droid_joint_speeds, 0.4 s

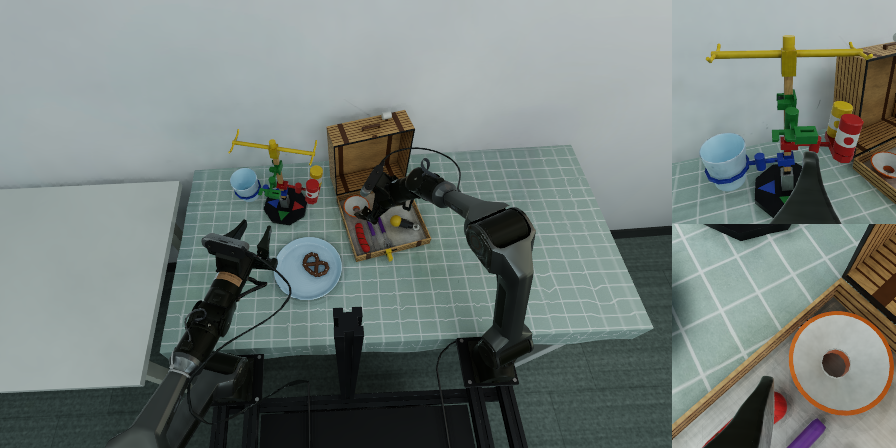R joints 21 116 -75 49 30 -80, 421 -53 80, 35 55 -76, 84 -54 1, 89. L joints -16 42 -18 6 -10 -5, 257 211 259, 94 -32 -14, -33 -94 -5, 49. Camera -155 49 981, 50 -1 -87, -7 -100 -2

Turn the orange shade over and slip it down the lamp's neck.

[-0.01, 0.00, 0.00, -0.01, 0.01, 0.01, 0.10, 0.00, 0.00, 0.00, 0.00, 0.00, 0.00, 0.50]
